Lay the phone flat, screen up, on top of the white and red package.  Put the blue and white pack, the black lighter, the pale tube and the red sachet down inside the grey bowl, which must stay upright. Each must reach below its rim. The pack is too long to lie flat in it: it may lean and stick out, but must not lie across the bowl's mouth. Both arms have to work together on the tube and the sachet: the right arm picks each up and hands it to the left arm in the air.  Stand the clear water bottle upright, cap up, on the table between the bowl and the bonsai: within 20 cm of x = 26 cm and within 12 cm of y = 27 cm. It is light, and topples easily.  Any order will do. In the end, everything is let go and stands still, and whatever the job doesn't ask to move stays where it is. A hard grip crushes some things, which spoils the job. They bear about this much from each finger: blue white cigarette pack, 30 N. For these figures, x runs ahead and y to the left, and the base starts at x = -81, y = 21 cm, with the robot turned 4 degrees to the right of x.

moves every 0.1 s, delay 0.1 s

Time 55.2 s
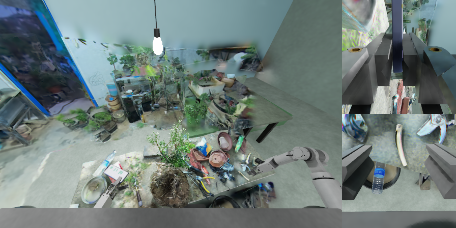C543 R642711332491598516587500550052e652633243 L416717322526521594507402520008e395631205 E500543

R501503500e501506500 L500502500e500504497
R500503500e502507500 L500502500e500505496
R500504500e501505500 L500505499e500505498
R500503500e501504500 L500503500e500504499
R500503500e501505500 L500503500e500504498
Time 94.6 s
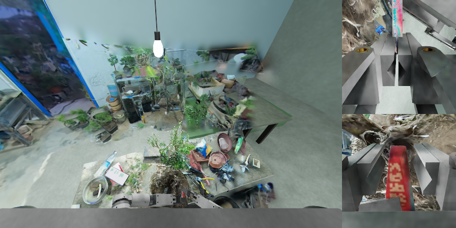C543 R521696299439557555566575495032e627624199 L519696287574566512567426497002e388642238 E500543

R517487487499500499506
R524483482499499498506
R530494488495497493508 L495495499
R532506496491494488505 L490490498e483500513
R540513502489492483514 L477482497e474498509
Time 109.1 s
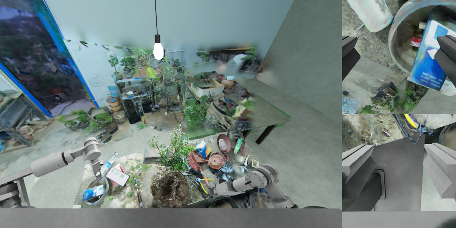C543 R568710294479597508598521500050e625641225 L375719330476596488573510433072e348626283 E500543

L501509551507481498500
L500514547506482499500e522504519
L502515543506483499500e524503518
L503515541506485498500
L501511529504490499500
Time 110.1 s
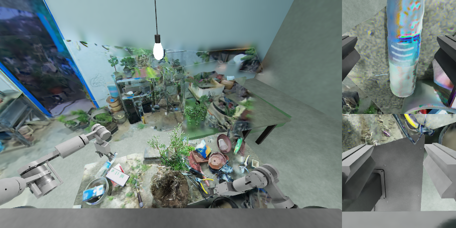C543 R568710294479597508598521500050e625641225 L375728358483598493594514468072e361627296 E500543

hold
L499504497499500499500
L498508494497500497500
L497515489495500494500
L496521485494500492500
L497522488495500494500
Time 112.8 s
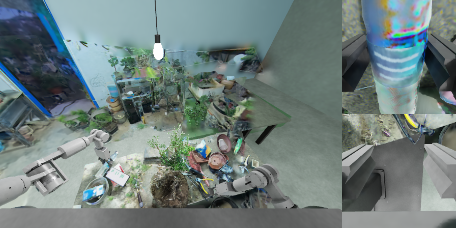C543 R568710294479597508598521500050e625641225 L375739353495599486594500466050e360627294 E500543

L499460501509502495500
L501459498516503491500
L498456491522504489500
L500453489526504487500
L506460480526504486500
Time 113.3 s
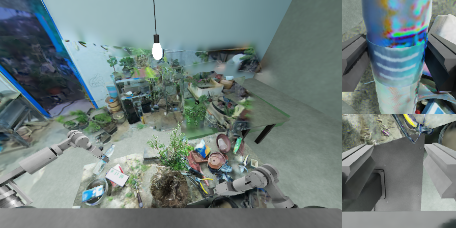C543 R568710294479597508598521500050e625641225 L377716352513598518592495460050e341624266 E500543

L515465475526505486500
L525474465525504486500e501486394
L534480459526504485500e515483396
L538484455526503485500
L539484455525503485500
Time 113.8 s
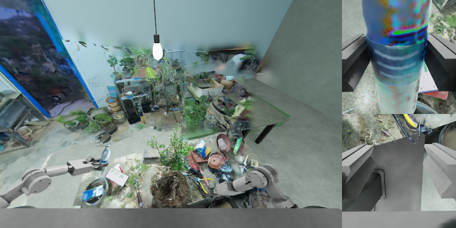C543 R568710294479597508598521500050e625641225 L392701336540569560585496448050e334616221 E500543

L541489454523503486500
L541491457522503487500
L541498456518503489500
L541502458515503491500
L543508460513503493500
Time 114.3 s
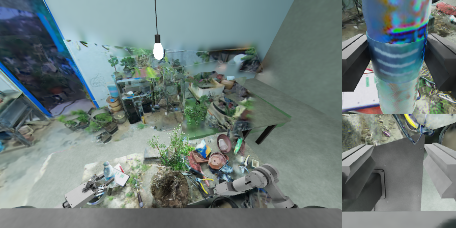C543 R568710294479597508598521500050e625641225 L414698312556533576581498441050e334609212 E500543

L542510462511502494500
L536516468508502495500
L528524472506502497500
L520530482504501498500
L514532491
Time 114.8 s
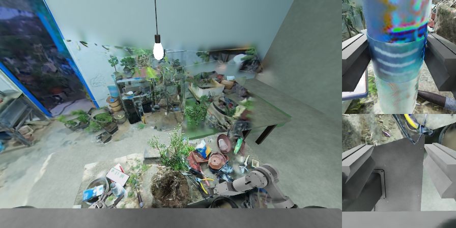C543 R568710294479597508598521500050e625641225 L431710296561518578579500438050e351624214 E500543

L507530495
L505524498
L503516500
L501512500
L501505501
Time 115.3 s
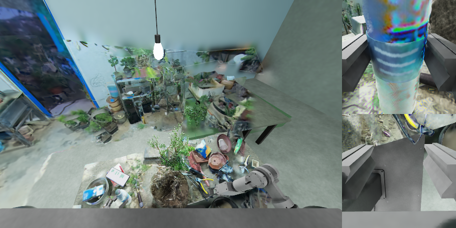C543 R568710294479597508598521500050e625641225 L432722295560517578579500439050e363633219 E500543

hold
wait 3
L500500500
L500501500
L500502500
L500502500
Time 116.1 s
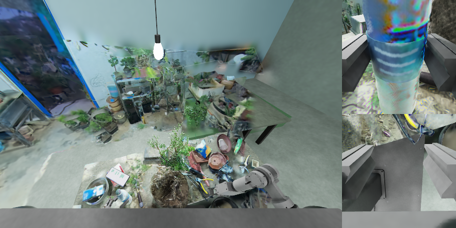C543 R568710294479597508598521500050e625641225 L432723295560517578579500439050e365634221 E500543

L500502501
L501502501
L501502500
L500503500
L500503500
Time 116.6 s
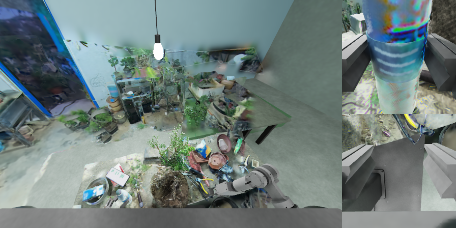C543 R568710294479597508598521500050e625641225 L432724295560517578579500439050e367635222 E500543

L500503501
L500502501
L501502500
L500503500
L500503500
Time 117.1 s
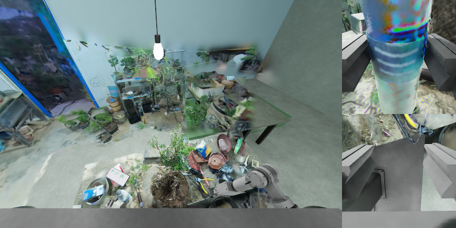C543 R568710294479597508598521500050e625641225 L432725295560516578579500439050e369636223 E500543

L500500500
L500500500
L499501499
hold
hold
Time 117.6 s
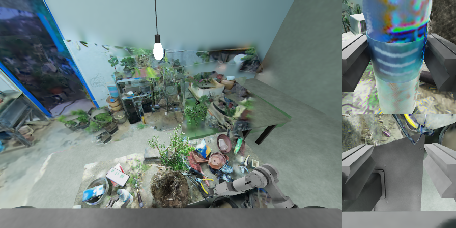C543 R568710294479597508598521500050e625641225 L434725295561516578579500439050e370637223 E500543

hold
hold
L499500500500500500525
L500499500500500500525
L500499500500500500519
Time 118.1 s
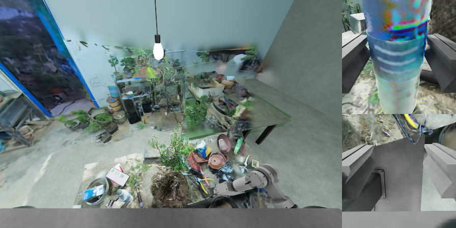C543 R568710294479597508598521500050e625641225 L433726295560516578579500439069e370637223 E500543

hold
hold
hold
L496499494
L492498490
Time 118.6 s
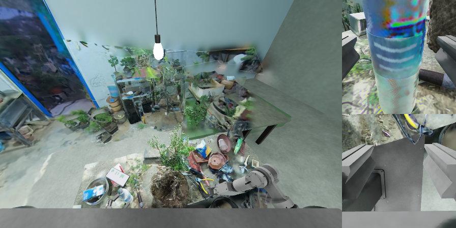C543 R568710294479597508598521500050e625641225 L433726294560516578579500439073e370636223 E500543

L487498484
L484498479
L481493474
L480488473
L478483471
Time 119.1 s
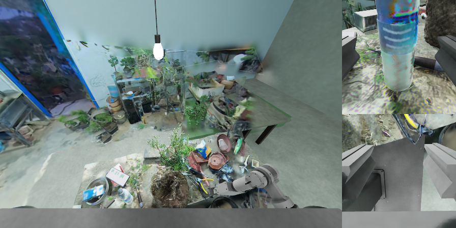C543 R568710294479597508598521500050e625641225 L424723283560517578579500439073e367633218 E500543

L477479471
L482484478
L489491486
L495495494
L499498500
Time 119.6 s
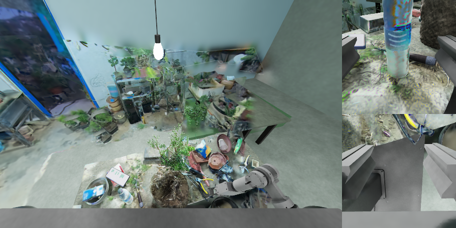C543 R568710294479597508598521500050e625641225 L417716273560517578579499439073e359627211 E500543

hold
hold
hold
hold
hold
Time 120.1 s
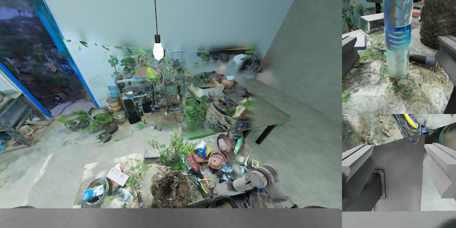C543 R568710294479597508598521500050e625641225 L416716273560517578579499439073e359627211 E500543

hold
hold
hold
hold
hold
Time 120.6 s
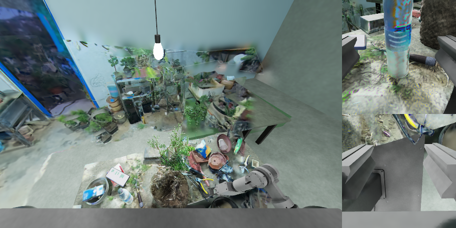C543 R568710294479597508598521500050e625641225 L416716273560517578579499439073e359627211 E500543

hold
hold
hold
hold
hold
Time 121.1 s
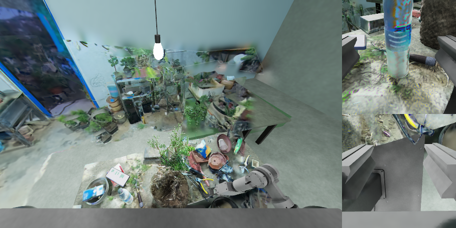C543 R568710294479597508598521500050e625641225 L416716273560517578579499439073e359627211 E500543

done
